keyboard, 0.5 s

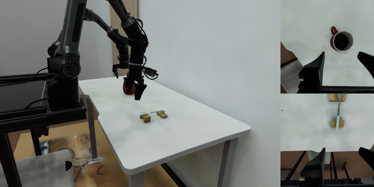R -31 249 742, -12 99 -6, 40 -1 -92, 99. L -94 260 1119, 4 94 33, 99 0 -11, 98. Camera 389, 0 32 95, 100 0 0

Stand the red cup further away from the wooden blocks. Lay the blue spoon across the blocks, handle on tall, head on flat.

L> a10 r3 s4 z2
